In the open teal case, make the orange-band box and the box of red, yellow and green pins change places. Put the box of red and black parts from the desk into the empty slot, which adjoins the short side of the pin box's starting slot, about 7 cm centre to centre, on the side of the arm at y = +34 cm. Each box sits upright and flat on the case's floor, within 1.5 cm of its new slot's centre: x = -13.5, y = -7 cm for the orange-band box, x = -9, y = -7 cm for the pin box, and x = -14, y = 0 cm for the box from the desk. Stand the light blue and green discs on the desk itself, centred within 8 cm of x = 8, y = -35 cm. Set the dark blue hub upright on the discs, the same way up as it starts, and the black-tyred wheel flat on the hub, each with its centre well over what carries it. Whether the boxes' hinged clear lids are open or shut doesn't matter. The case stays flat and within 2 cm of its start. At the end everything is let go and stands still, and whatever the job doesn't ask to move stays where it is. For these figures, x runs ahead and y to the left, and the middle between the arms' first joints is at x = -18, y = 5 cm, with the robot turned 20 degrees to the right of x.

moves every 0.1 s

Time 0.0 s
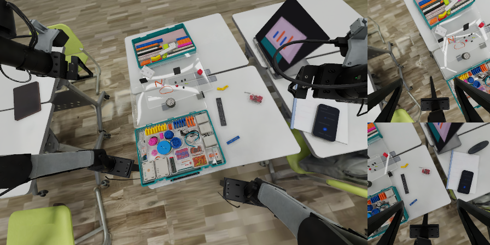C568 R578582298505587549599502485098 L406583322509589546599497484099

R500506504498501500488 L508504494499499500484
R500511508497501501488 L517508488498498500484
R500516512495501501494 L526510482497496500492
R500517514495502501500 L528508479498494500500
R500517514496502500500 L528508477499492500500
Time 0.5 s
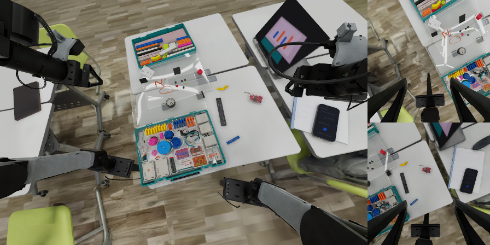C568 R577587301503590544599504485086 L416588316510591540598497483083

R500517513496502500500 L527510477498490500500
R500517513496502500500 L527510478498489500500
R501517514496503501500 L526511479498488500500
R501517514496503501500 L526512478498488500500
R500517514495503500500 L525511478498488500500
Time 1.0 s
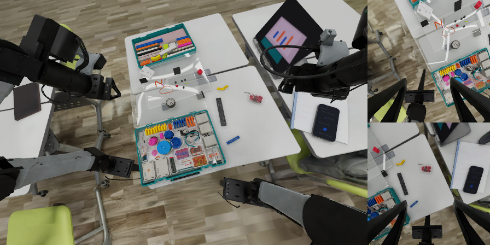C568 R578594306503592538598504482086 L430594306507594535599497487083

R500517514495502500500 L525511478498488500500
R500517514496502500500 L525511478498488500500
R501516514496502500500 L525513478497488500500
R500516514496502500500 L526515479496488500500
R500516515496502500500 L526516479496488501500
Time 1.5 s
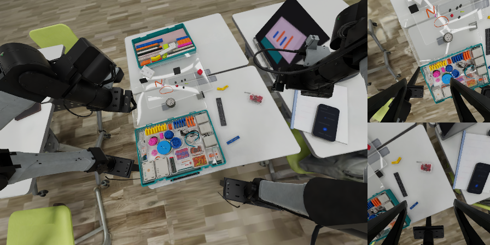C568 R578602310502595530598505479086 L444599296505595530600496494083

R500515516497502500500 L527515479496488501500
R500514516497502500500 L527515479496488501500
R500513516497502500500 L528515480497489501500
R500512517497502499500 L528514480497489500500
R501510519498502499500 L529514480497490500500
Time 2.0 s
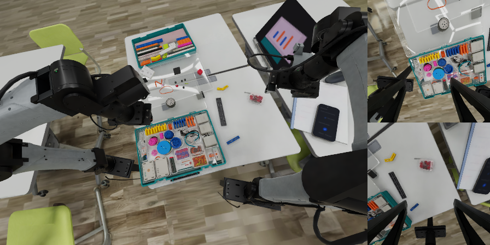C568 R577611313500598521597505477086 L456606286500597524600499502083

R501507521499502499500 L531513480497490499500
R502507521500502499500 L535511480497491498500
R501508520500502499500 L537509480497491497500
R501509520499502499500 L539507479497491495500
R501508521499502499500 L539508478497491495500
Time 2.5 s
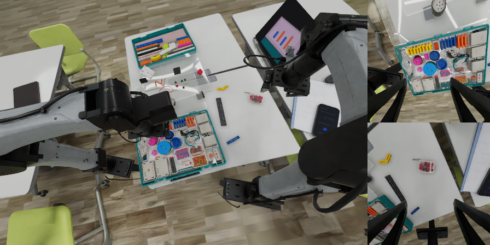C568 R578618318499599515596505474086 L469613278496598519600502509083

R501509521499502499500 L539508477496491496500
R501509520499502499500 L539508477496492496500
R500509519498502499500 L540508477495492496500
R500510519498501499500 L540508477495492496500
R500510518498501499500 L540509476495492496500
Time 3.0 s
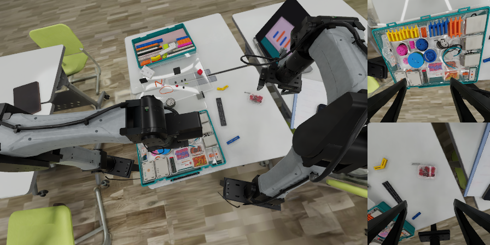C568 R578624324498600510596504472086 L483619269494599514599503517083

R500511517497501499500 L540509475495493496500
R500511517497502500500 L539509474495493496500
R499512517497502500500 L540510475495493496500
R499513516497502500500 L539510474494493497500
R499514514497502500500 L538513475494493497500
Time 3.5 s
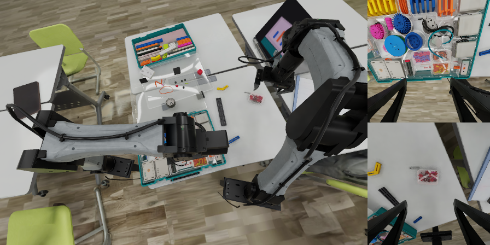C568 R578632329497600503595504469086 L497625260494600508597504523083

R499514513497501500500 L535514476494493497500
R499508510 L525509482495495497500
R498509510 L520510486496496497500
R498510510 L518510488497497497500
R498508508 L515508490498498498500
